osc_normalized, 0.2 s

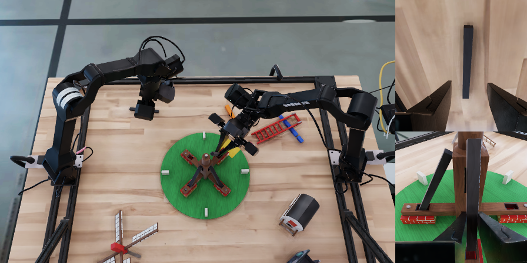R 55 -42 89, -64 63 -43, 70 71 0, 9. L 254 211 64, 4 26 -97, -99 12 -1, 31. Camera -297 26 1022, 41 0 -91, -1 -100 -1

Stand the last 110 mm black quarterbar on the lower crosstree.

[0.000, 0.000, 0.000, 0.000, 0.000, 0.000, 1.00, 0.004, 0.004, -0.007, 0.000, 0.000, 0.000, 0.20]
